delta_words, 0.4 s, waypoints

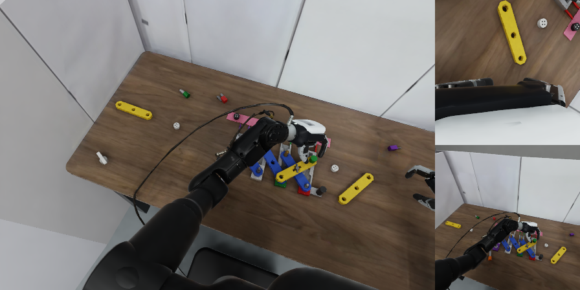R 536 672 206, -25 94 24, -26 -31 91, 43, tips -48 127 170, -44 186 167, -39 122 101, -55 121 97, -76 122 92. L 308 751 325, 26 79 -55, 91 -1 42, 39, tips 30 128 177, 28 184 175, 27 120 107, 46 120 106, 67 124 106. Camera 807, 0 90 44, 100 0 0

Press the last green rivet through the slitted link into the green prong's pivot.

R open 1t500501500 L right 1 up 3 away 1 tipright 1 open 8
